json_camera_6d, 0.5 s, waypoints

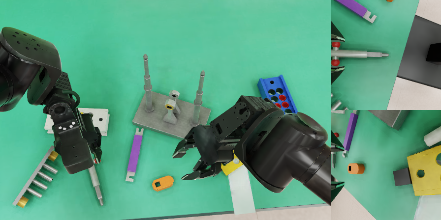R 40 122 794, -59 54 60, 35 84 -42, 46. L -176 111 813, 10 67 73, -93 32 -17, 37. Camera 831, 0 -47 -88
{"right": {"position": [0.040, 0.122, 0.794], "rotation": [0.730, 0.040, 0.682, 0.347, 0.838, -0.420], "gripper": 0.046}, "left": {"position": [-0.176, 0.111, 0.813], "rotation": [0.347, 0.669, -0.657, -0.933, 0.318, -0.170], "gripper": 0.037}}

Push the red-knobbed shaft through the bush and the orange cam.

{"right": {"position": [0.034, 0.134, 0.807], "rotation": [0.719, 0.067, 0.691, 0.337, 0.837, -0.432], "gripper": 0.048}, "left": {"position": [-0.176, 0.111, 0.813], "rotation": [0.348, 0.669, -0.656, -0.933, 0.318, -0.170], "gripper": 0.037}}
